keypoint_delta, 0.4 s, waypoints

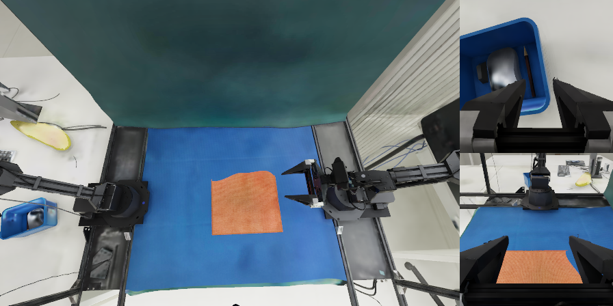R 179 673 177, -100 7 -4, -4 0 100, 69. L -949 848 100, 28 82 -50, -96 23 -16, 29. Camera 944, -2 92 40, 100 2 0

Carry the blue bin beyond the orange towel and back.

L504560494504499502496501501
